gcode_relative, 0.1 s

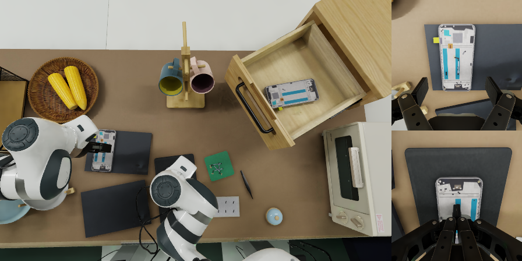R 410 80 31, 0 0 -100, 10 -99 0, 1. L 531 361 99, -1 0 -100, -9 -100 0, 88. Camera 468 28 873, 16 -4 -99, -2 -100 3

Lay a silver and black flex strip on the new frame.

T1 G91 G1 X-0.1 Y0.0 Z-1.3 A0.0 B0.0 C0.0 S0.0
